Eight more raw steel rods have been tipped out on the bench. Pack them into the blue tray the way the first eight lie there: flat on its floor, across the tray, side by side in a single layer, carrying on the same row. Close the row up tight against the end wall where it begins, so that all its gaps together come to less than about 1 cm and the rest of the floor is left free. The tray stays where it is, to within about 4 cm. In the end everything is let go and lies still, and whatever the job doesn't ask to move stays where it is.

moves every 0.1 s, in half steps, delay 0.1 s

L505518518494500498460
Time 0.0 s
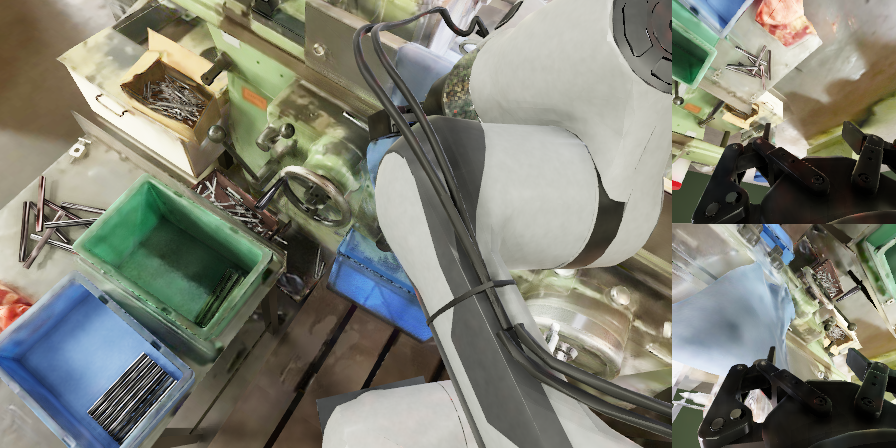C565 R539616335488588547402498479088e554571185 L362617298491588547403502478087e405572154

L509536534486500495460
L514556555478502493460
L519564575476502491460
L521562587474500489466
L522562595474500489476
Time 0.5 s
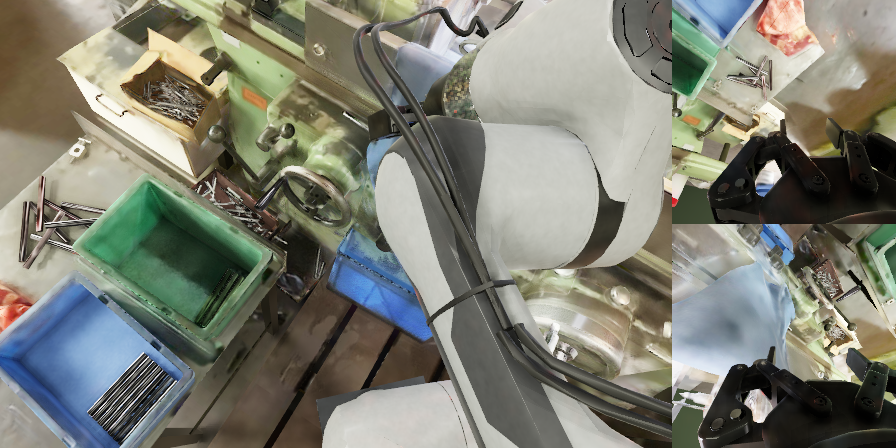C565 R539616335488588547402498479088e554571185 L363626301493592539402502479049e403564162

L522560597472500489486
L520560597474500489500
L520560597474500489500
L520562597476498491500
L520562597476498491500
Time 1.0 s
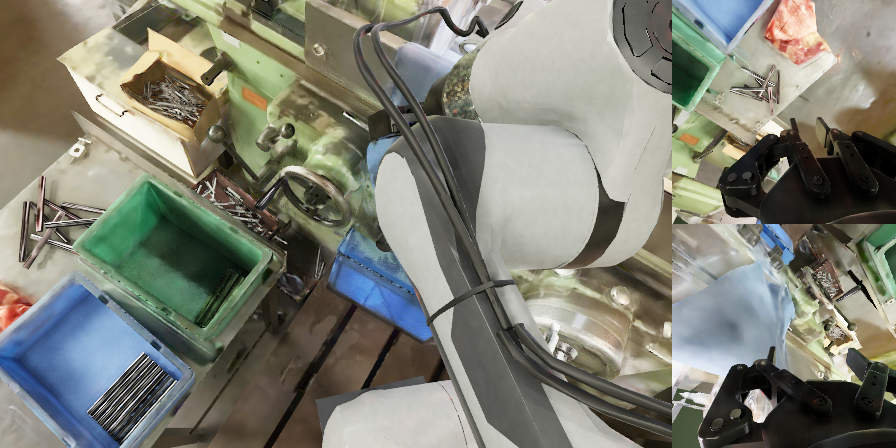C565 R539616335488588547402498479088e554571185 L366639314499597523402503480029e396550185

L522562597478498493500
L522562597478500493500
L522562597478500493500
L522564595478500493500
L522564593478498495500
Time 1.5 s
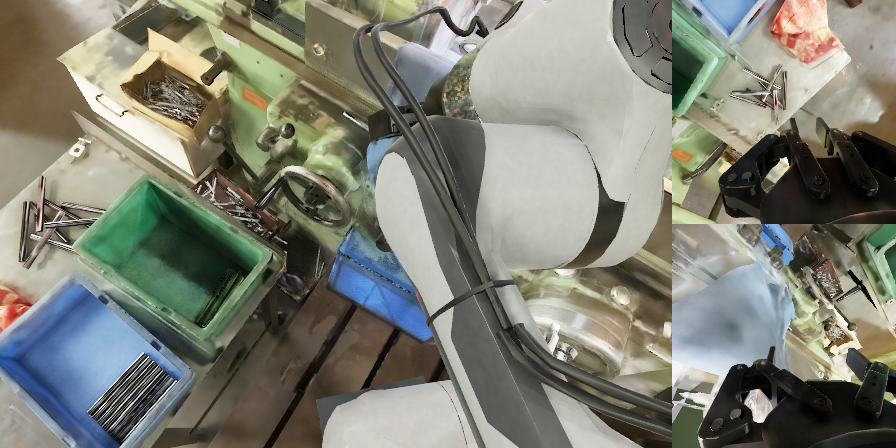C565 R539616335488588547402498479088e554571185 L369653328502600508402503481029e392545214

L525564589476498495500
L525564587476498495500
L527562587476500495500
L525562587478500495500
L525562585478498497500
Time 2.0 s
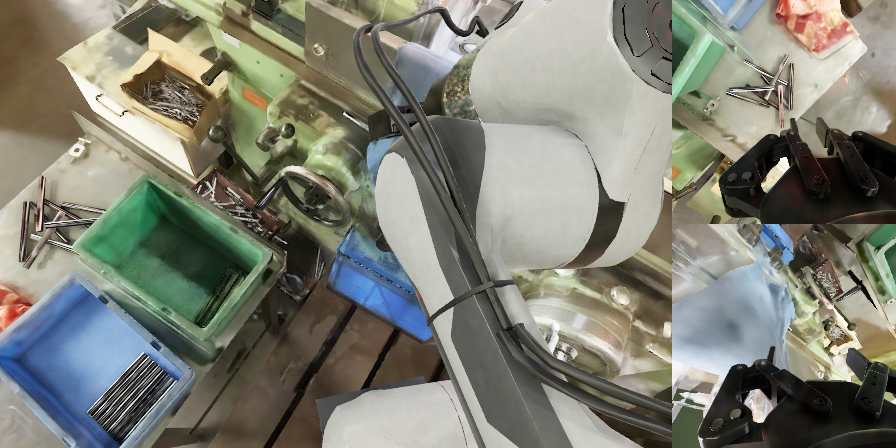C565 R539616335488588547402498479088e554571185 L372665340503600497402502482029e390548236

L525556581480498497500
L523548573482498497500
L520538563484498497500
L516524549488498498500
L514516541490496498500
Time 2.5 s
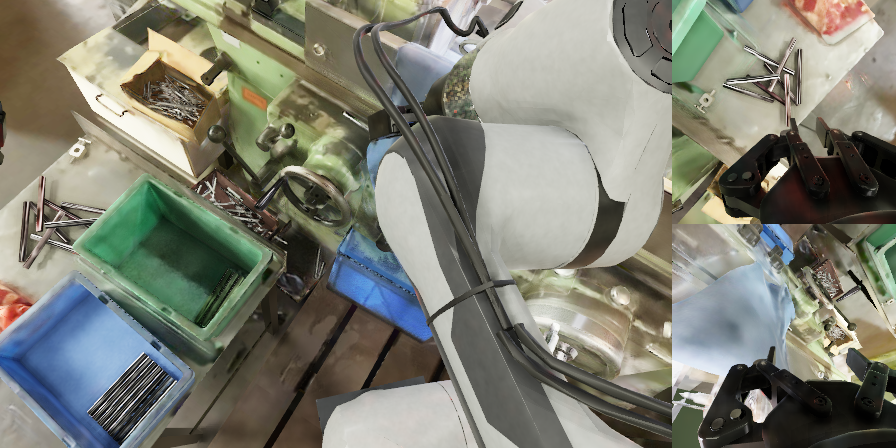C565 R539616335488588547402498479088e554571185 L375676352503599486401500483029e390556255

L515510535490496498500
L515508531492496498500
L515506527492498498500
L515506525494498498500
L515506523494498498500
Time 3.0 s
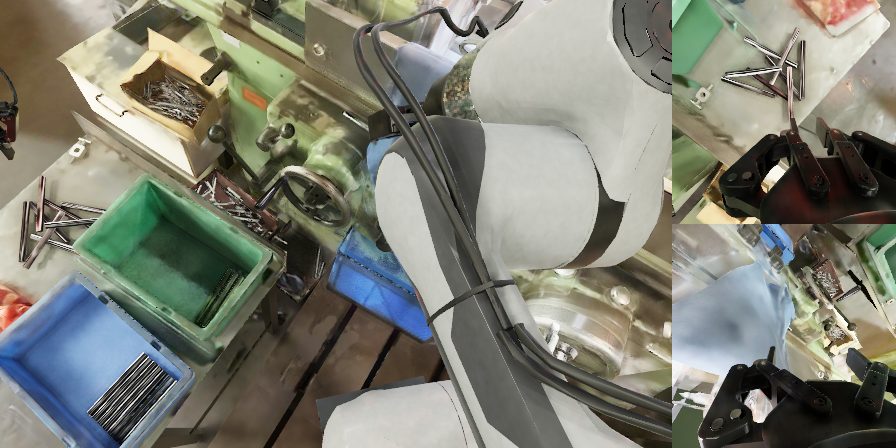C565 R539616335488588547402498479088e554571185 L375680356502598483401500483029e389560262

L513506523494496498500
L513504521494496498500
L511500516494496498500
L512496512
L512492508
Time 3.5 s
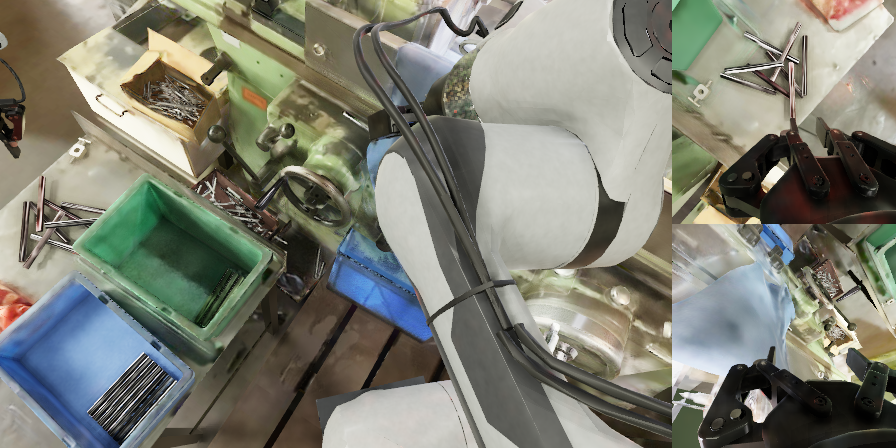C565 R539616335488588547402498479088e554571185 L376682358502598481401499483029e389562265

L512490508
L512490506
L512492506
L508496504
L504500502
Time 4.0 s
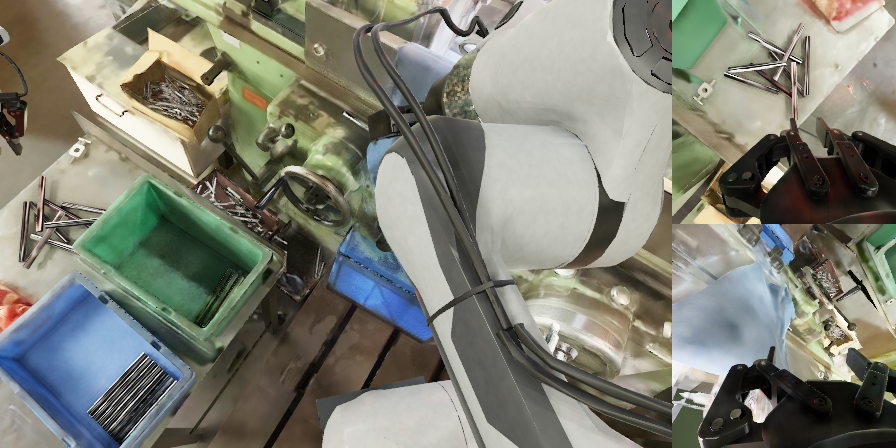C565 R539616335488588547402498479088e554571185 L377681359503598480402500482029e389563266

hold
hold
hold
hold
hold
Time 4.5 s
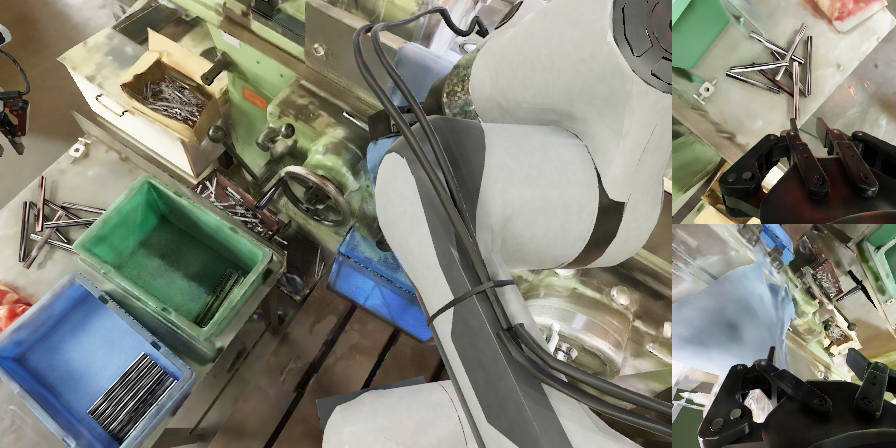C565 R539616335488588547402498479088e554571185 L377681359504598479402500482029e390564266

hold
L498522496
L500548492
L500576488
L501598486
L501604486504498500500
L503598486
L502582488506498500500
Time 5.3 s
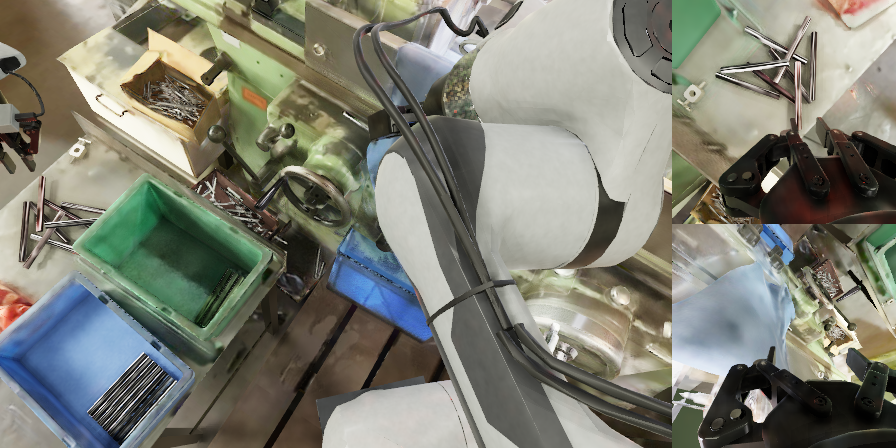C565 R539616335488588547402498479088e554571185 L377694357504597477402500481029e389567270

L502566490506500500500
L502550492506500500500
L502540494506500500500
L502532494508500500500
L502528494508500500500
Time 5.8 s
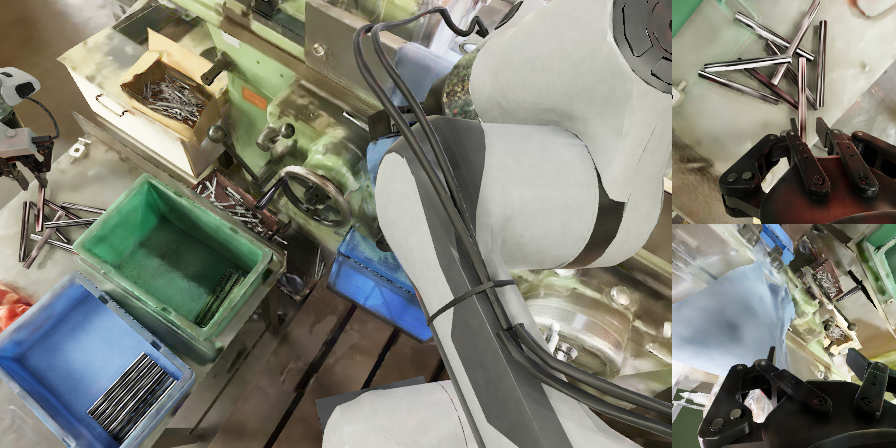C565 R539616335488588547402498479088e554571185 L378705355504597477402499480029e389571274

L504526494506500500500
L504524494506502500500
L504526494506502500500
L502524494506502500500
L502520494506500500500
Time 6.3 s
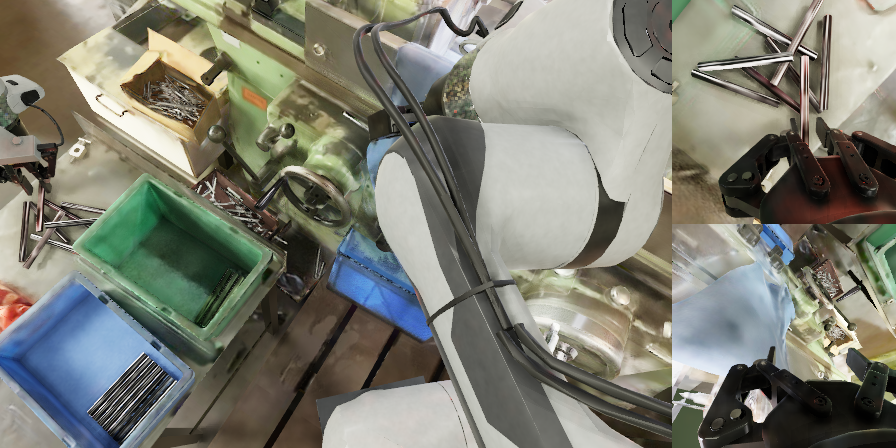C565 R539616335488588547402498479088e554571185 L378709354504597477402499480029e389572275

L502514496506500500500
L502508498506500500500
L502506498506502500500
L500504498506502500500
L500504498506502500500
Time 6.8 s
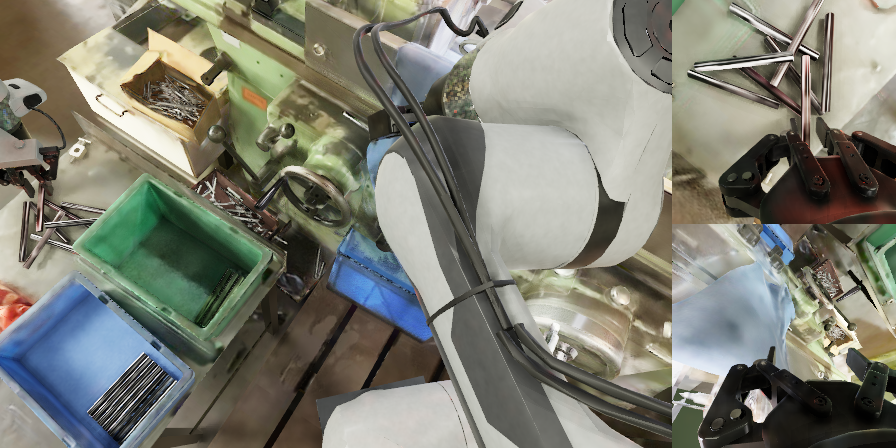C565 R539616335488588547402498479088e554571185 L378710354504597477402499480029e389573276

L500504496
L500500494
L500496494
L500494496
L498492498
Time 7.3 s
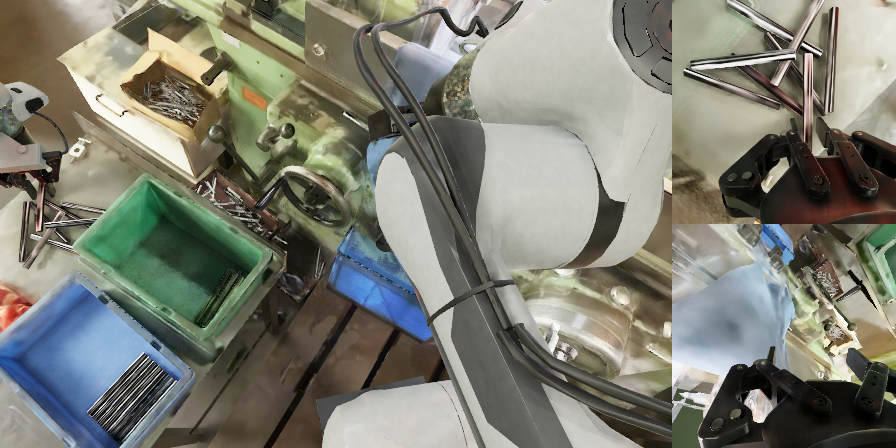C565 R539616335488588547402498479088e554571185 L378712354504598479402500480029e389573276

L498492498
L498494498
hold
hold
hold
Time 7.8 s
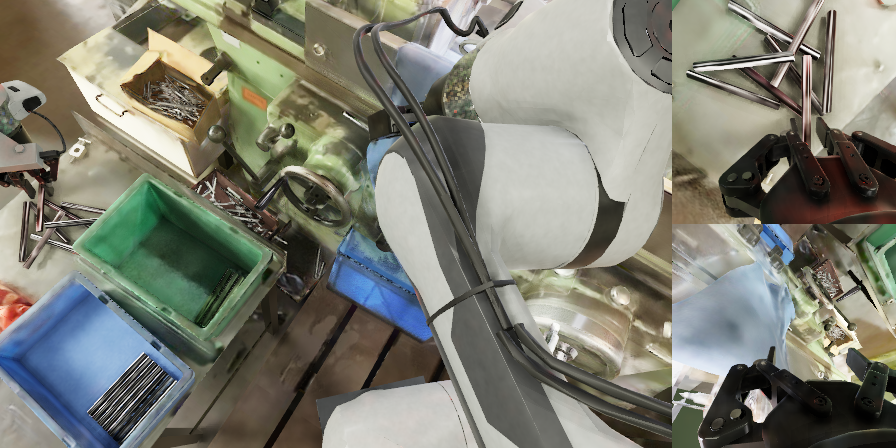C565 R539616335488588547402498479088e554571185 L378710354504598480402500480029e389572275

hold
hold
hold
L500502502500500500470
L500502502500500500470
L500502502500500500473
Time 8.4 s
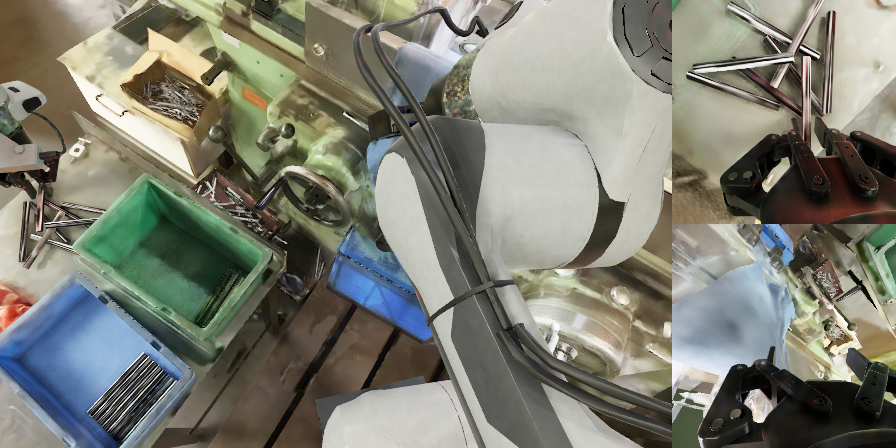C565 R539616335488588547402498479088e554571185 L378710354504598480402500481021e389572275

L500502502500500500483
L498502502500500500489
L498502502500500500489
L498502502500500500489
L500502502
L500502502
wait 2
L502476496
L504450490
L518418461502506502490
L531390429502512504490
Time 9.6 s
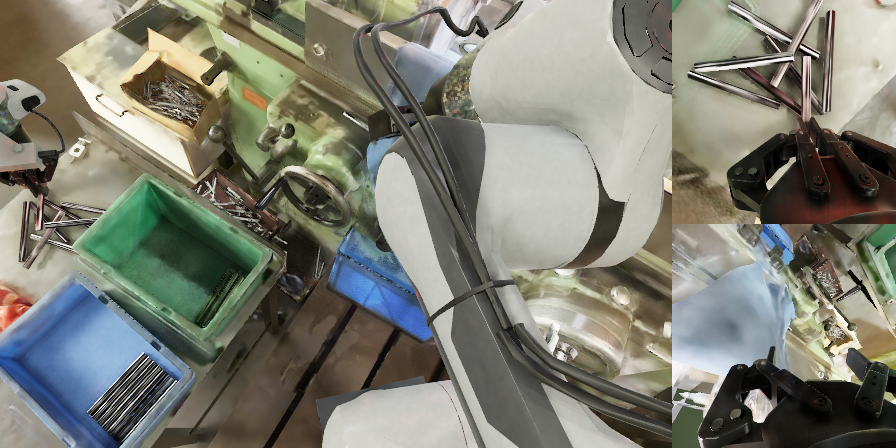C565 R539616335488588547402498479088e554571185 L378708354504598481402500481011e389569272

L544378392502522508490
L536402401500518506490
L540408388500522506490
L536424389500522506490
L534432387500524506490
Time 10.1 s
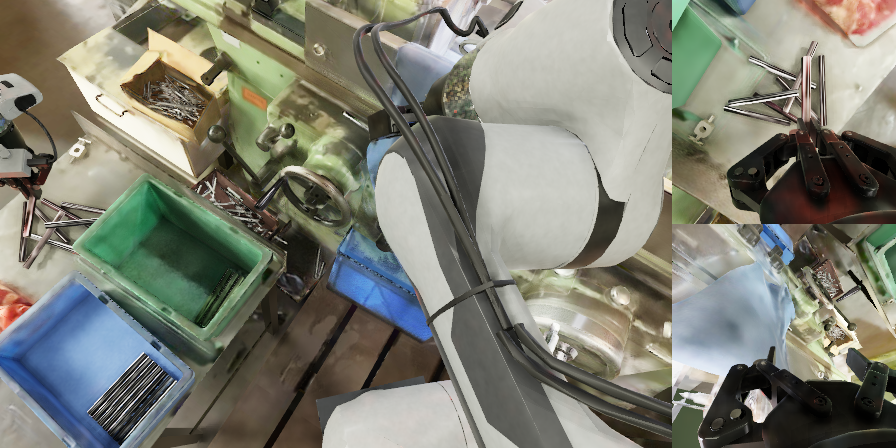C565 R539616335488588547402498479088e554571185 L385693343500598483400498492011e392558259

L536434391500526506490
L525448417500518506490
L527450419500518506490
L529452417500520504490
L534448407500522504490
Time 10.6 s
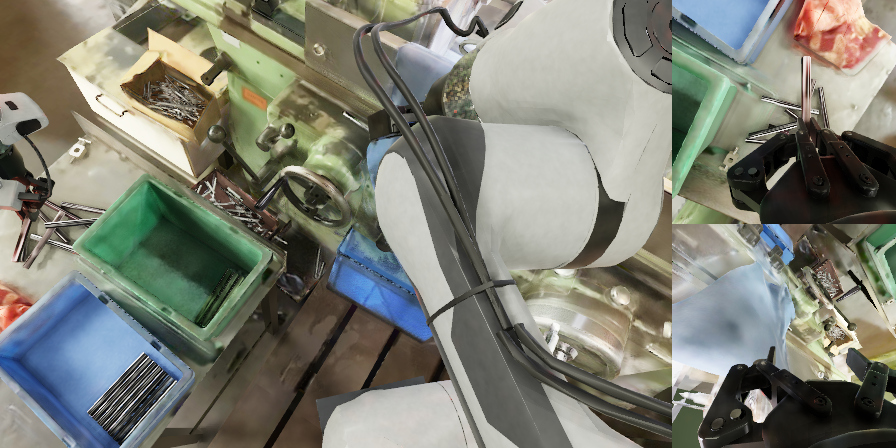C565 R539616335488588547402498479088e554571185 L391685329495598483400496505011e394550244

L525456423500516504490
L527454419500518504490
L529454415498520504490
L536452405498522504490
L527458425498516504490
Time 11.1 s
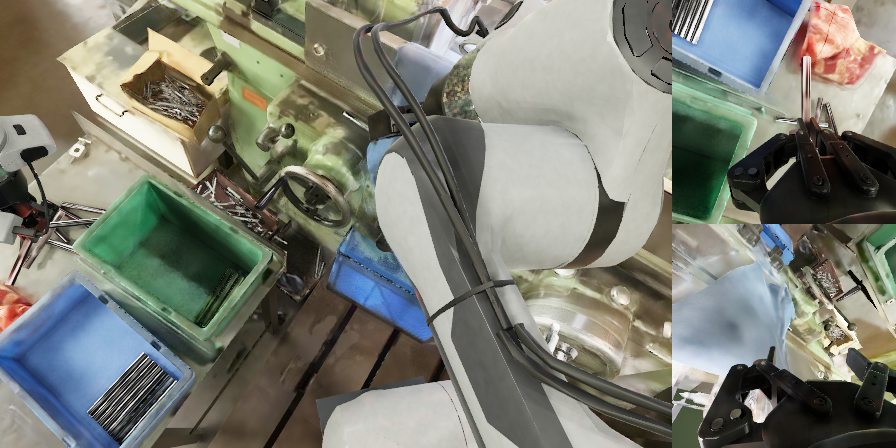C565 R539616335488588547402498479088e554571185 L398679316492598484402495518011e395546230

L529460421500518504490
L529460417500520502490
L538460407498522502490
L529466425498516502490
L533468421498518500490
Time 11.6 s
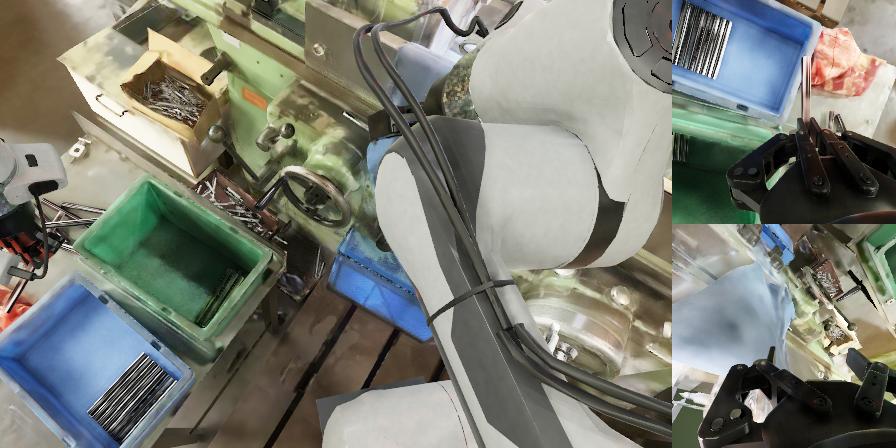C565 R539616335488588547402498479088e554571185 L404675305489598484404494529011e395545218

L539472417498518500490
L548474408496522498490
L541478426498516498490
L547484424498516496490
L551490422496516494490
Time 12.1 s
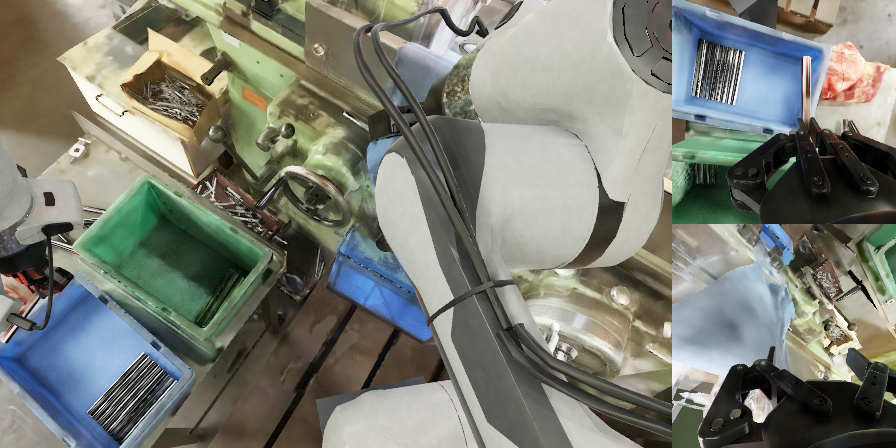C565 R539616335488588547402498479088e554571185 L410673294485598485409493540011e395545206

L560496412494520492490
L547496430496514494490
L549508436496514494490
L548516442496514494490
L550524446496516492490
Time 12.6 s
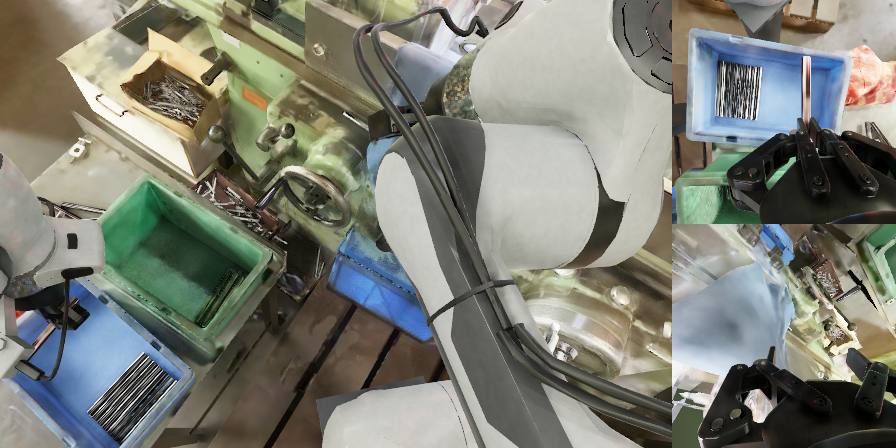C565 R539616335488588547402498479088e554571185 L418675283485598485414495550011e393546199

L550524454496514492490
L539518468498510492490
L535520479500508492490
L531520487500506492490
L530522489500506494490
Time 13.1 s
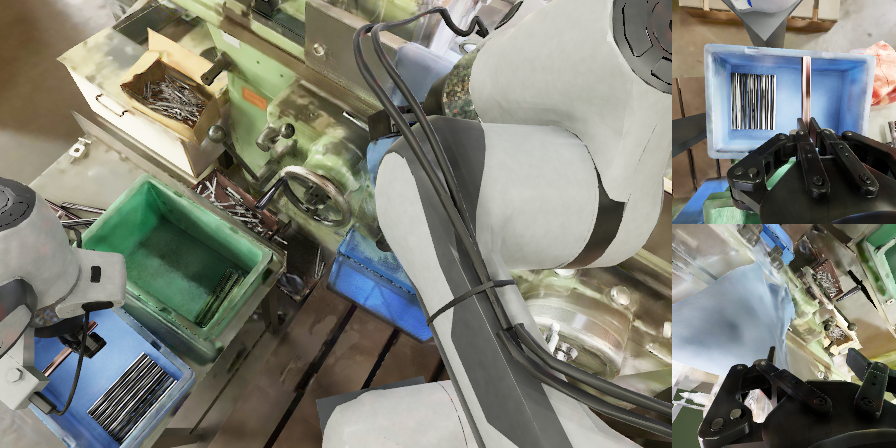C565 R539616335488588547402498479088e554571185 L424679276485598484418497557011e392546198

L528522491498506494490
L528522491498504494490
L528520493498504494490
L528520493498504494490
L526518493498502494490
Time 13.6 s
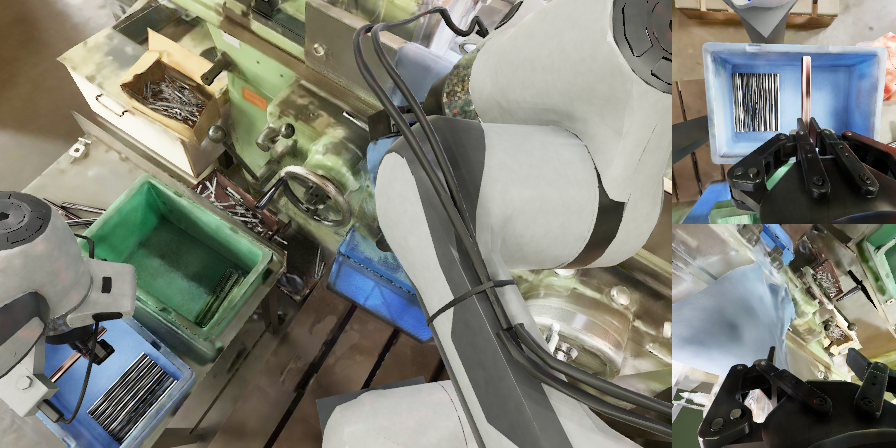C565 R539616335488588547402498479088e554571185 L426683275485598485421497561011e393545201

L524512493498502494490
L520508495498500494490
L518504495
L518502497
L516500497
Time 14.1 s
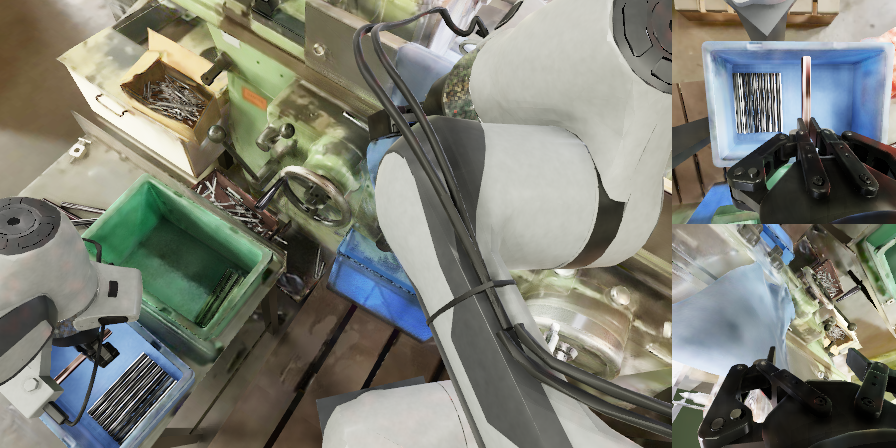C565 R539616335488588547402498479088e554571185 L427684275485598484422498562011e394545203

L516500497
L514500497
L510500498
L504500500
hold
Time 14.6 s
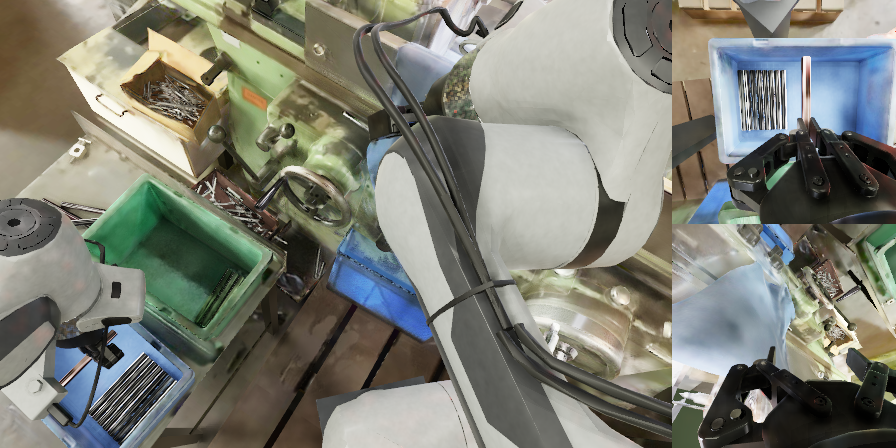C565 R539616335488588547402498479088e554571185 L429684274487598484421499562011e394545203

hold
hold
hold
hold
hold
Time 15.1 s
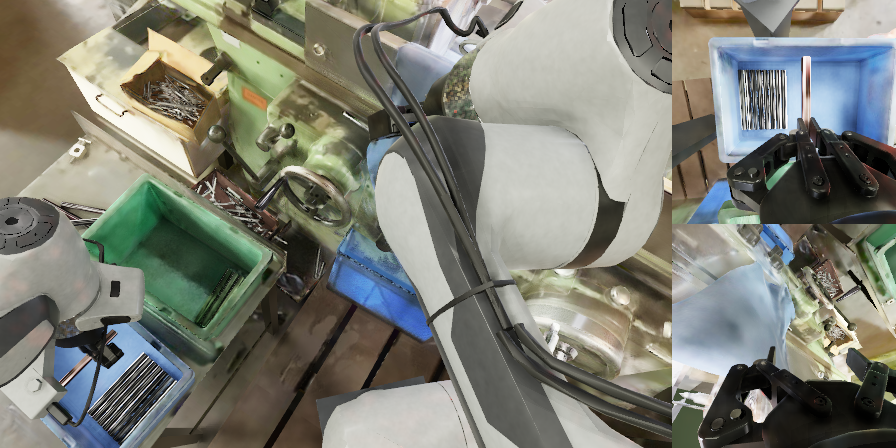C565 R539616335488588547402498479088e554571185 L429684275487598484421500561011e394545203

hold
L500524500
L500548500
L498576498
L496594496
L496596498
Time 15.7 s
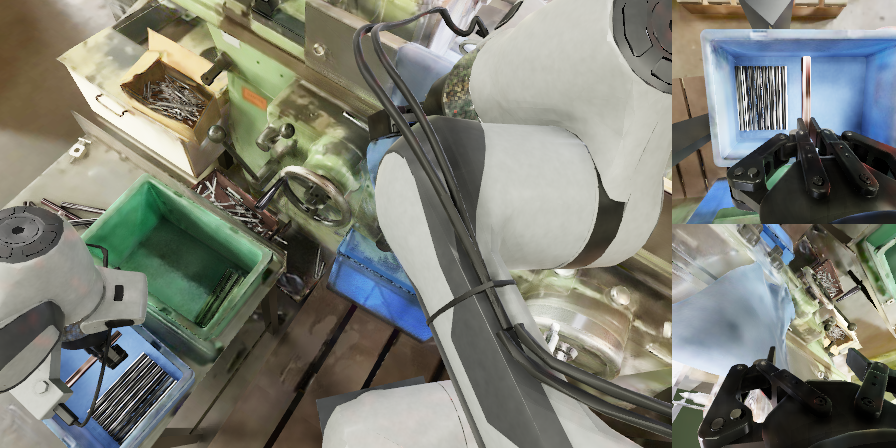C565 R539616335488588547402498479088e554571185 L429690275489598485421500561011e396545209

L496592500
L496582502
L494570504
L496546504
L498536506
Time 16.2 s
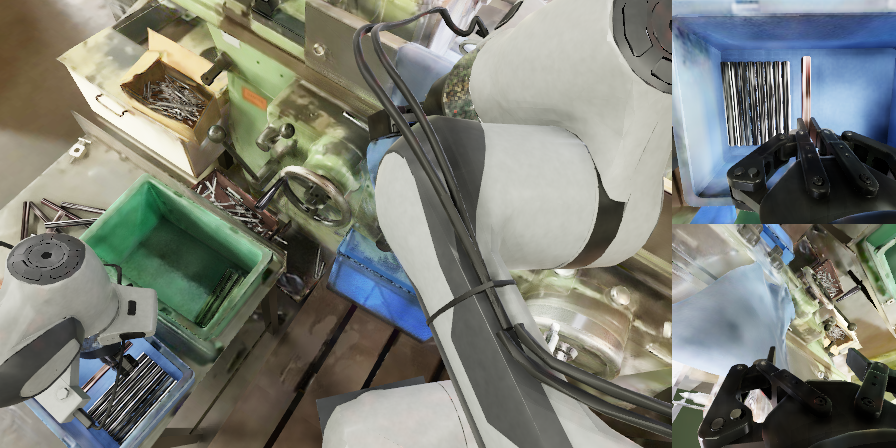C565 R539616335488588547402498479088e554571185 L429705274489598484422502562011e402546226

L502528508
L502526510
L502526510
L502522510
L504514508
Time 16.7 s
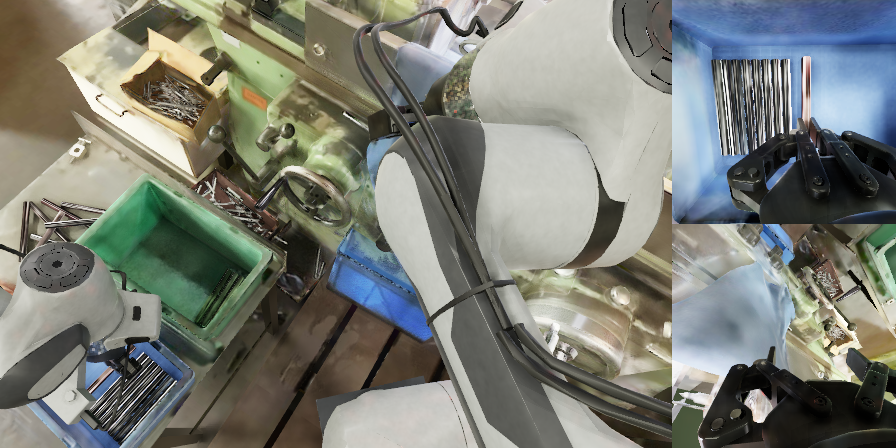C565 R539616335488588547402498479088e554571185 L429710273489598484422501562011e405547233

L506508506
L510504502
L514500499
L514500499
L514500499502500504514
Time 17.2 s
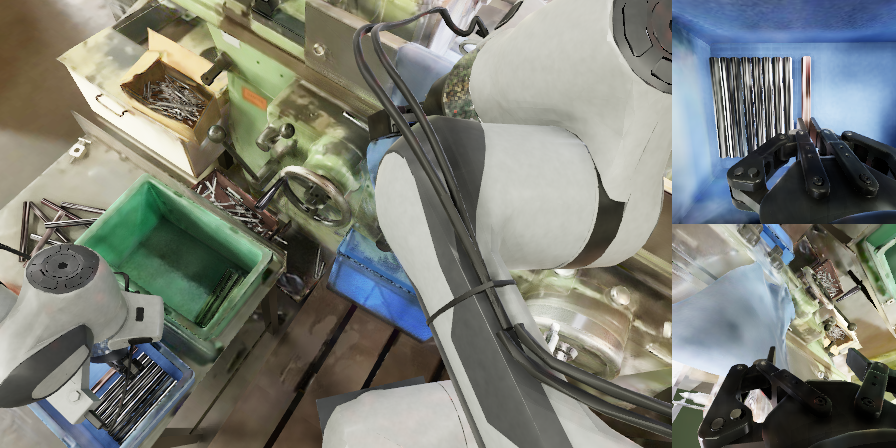C565 R539616335488588547402498479088e554571185 L429712273489598483421502562011e406548235

L512500500502500504506
L510500500502500504506
L510500500
L508500498
L508500500
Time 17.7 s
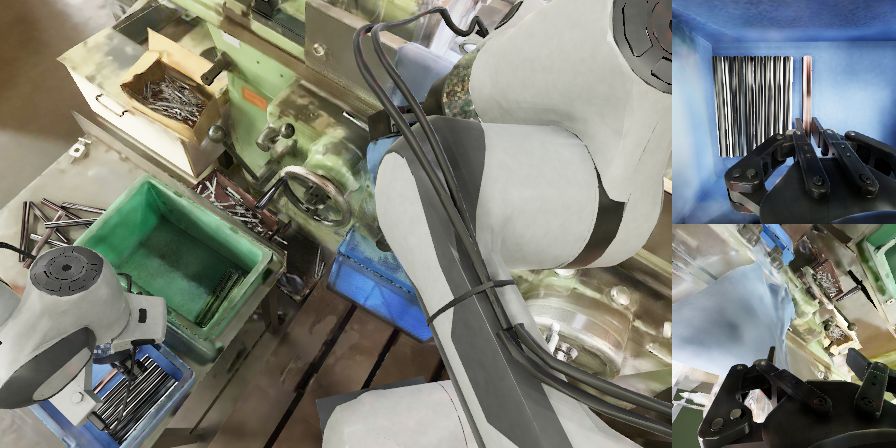C565 R539616335488588547402498479088e554571185 L430712273488598484422501562016e406548235

L504500500
hold
hold
hold
hold
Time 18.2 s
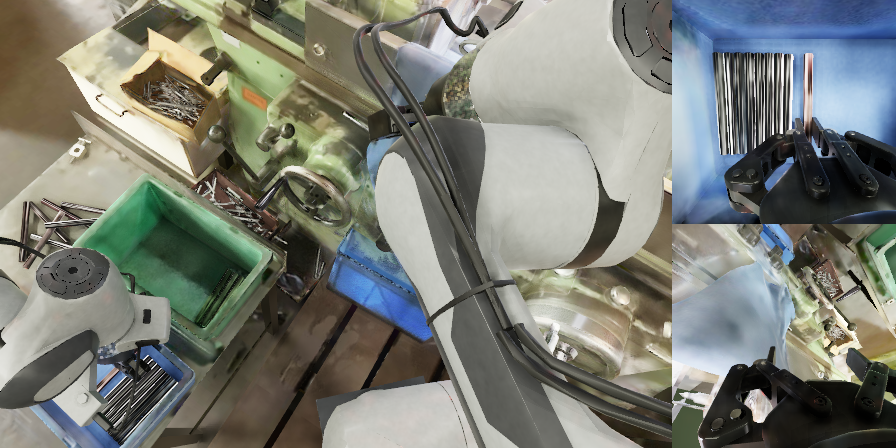C565 R539616335488588547402498479088e554571185 L431712273487598485421499562016e406548235

hold
hold
hold
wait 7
L496472498
L492444496
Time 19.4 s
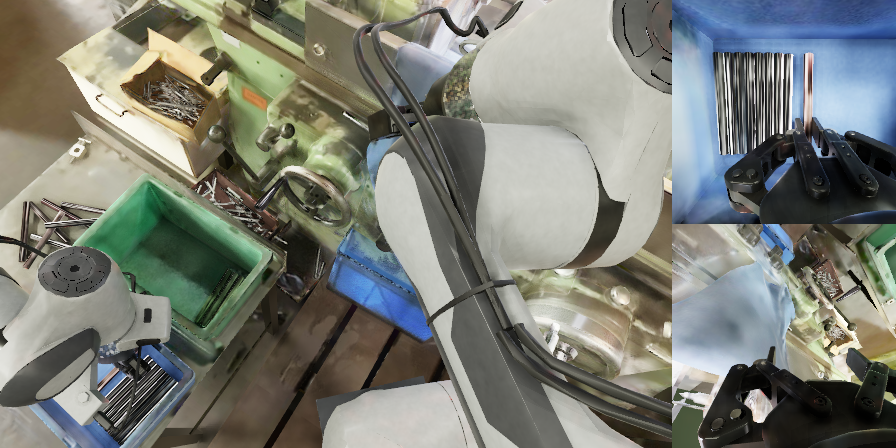C565 R539616335488588547402498479088e554571185 L431712273487598484421500562016e406548234

L478402509498500496500
L465366527500500492500
L446352556502500488513
L429354575503500486513
L425384581503492486510
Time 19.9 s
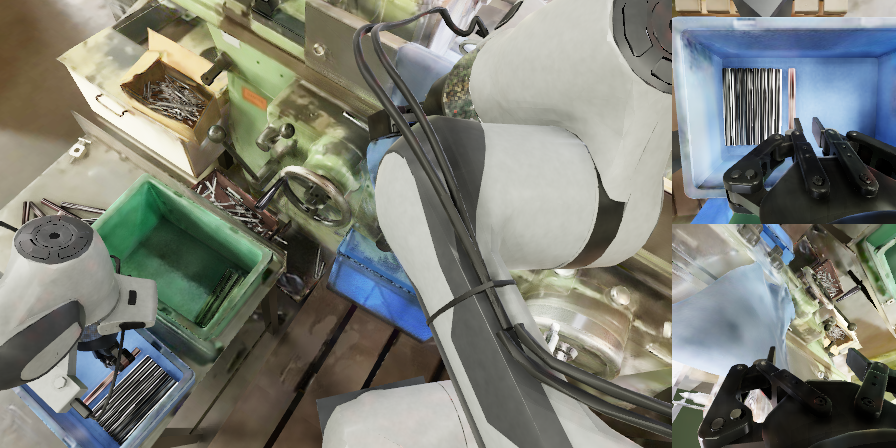C565 R539616335488588547402498479088e554571185 L424695277485597480421501561029e400545220

L429414579503484486500
L435440575502478488500
L454462556502484490500
L454470560502482492500
L449476566502480494500
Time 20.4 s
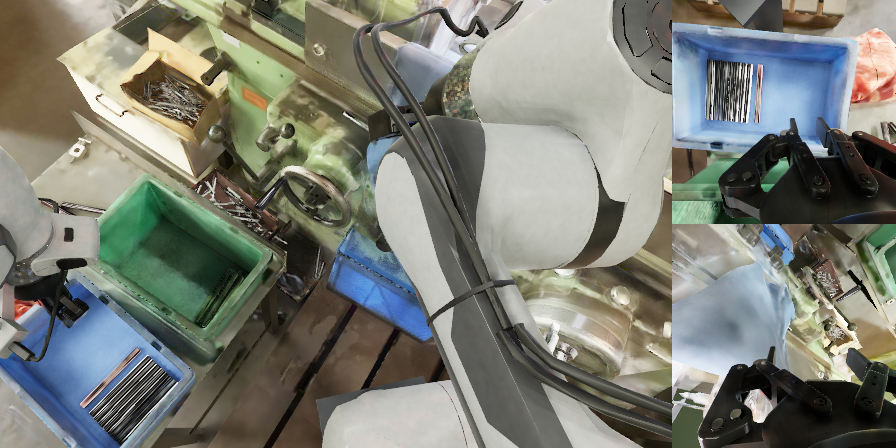C565 R539616335488588547402498479088e554571185 L414684288492598480415504552030e396544213

L441476578502476494500
L449482566500480496500
L447488570500478496500
L443492574502478498500
L437492584502472498500
